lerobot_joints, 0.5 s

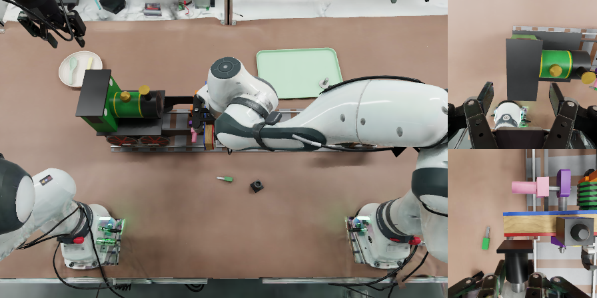R joints 79 17 -19 -109 10 126 -33, 276 27 197, -5 2 -100, 100 0 -5, 28. L joints 44 -30 -42 -114 -19 92 5, 440 454 458, -1 0 -100, 3 -100 0, 70. Camera -92 21 1039, 35 1 -94, 0 -100 -1
{"right_j1.pos": 79.2, "right_j2.pos": 17.4, "right_j3.pos": -18.6, "right_j4.pos": -109.1, "right_j5.pos": 10.3, "right_j6.pos": 126.4, "right_j7.pos": -33.4, "right_grip.pos": 33, "left_j1.pos": 43.7, "left_j2.pos": -29.7, "left_j3.pos": -42.1, "left_j4.pos": -113.9, "left_j5.pos": -18.6, "left_j6.pos": 91.8, "left_j7.pos": 5.1, "left_grip.pos": 82}

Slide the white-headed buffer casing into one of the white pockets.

{"right_j1.pos": 78.4, "right_j2.pos": 18.3, "right_j3.pos": -18.5, "right_j4.pos": -109.0, "right_j5.pos": 11.1, "right_j6.pos": 127.5, "right_j7.pos": -34.6, "right_grip.pos": 0, "left_j1.pos": 43.7, "left_j2.pos": -29.7, "left_j3.pos": -42.1, "left_j4.pos": -113.9, "left_j5.pos": -18.6, "left_j6.pos": 91.8, "left_j7.pos": 5.1, "left_grip.pos": 82}
